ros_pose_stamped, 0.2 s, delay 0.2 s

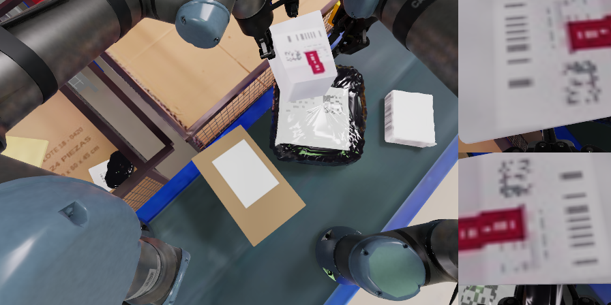R 517 -232 621, -8 28 -96, 99 13 -5, 39. L 499 -78 612, 1 -39 -92, -99 -14 5, 0. Camera 75 -1 1147, 27 4 -96, 5 -100 -2
right_pose: {position: {x: 0.5174, y: -0.2324, z: 0.6206}, orientation: {x: -0.655, y: -0.741, z: -0.078, w: 0.126}}
right_gripper: {position: 0.0395}
left_pose: {position: {x: 0.4990, y: -0.0778, z: 0.6122}, orientation: {x: 0.743, y: -0.638, z: 0.134, w: 0.149}}
left_gripper: {position: 0.0004}

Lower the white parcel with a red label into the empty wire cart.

right_pose: {position: {x: 0.5402, y: -0.2084, z: 0.6176}, orientation: {x: -0.663, y: -0.734, z: -0.075, w: 0.125}}
right_gripper: {position: 0.0390}
left_pose: {position: {x: 0.5257, y: -0.0645, z: 0.6090}, orientation: {x: 0.733, y: -0.647, z: 0.138, w: 0.161}}
left_gripper: {position: 0.0000}
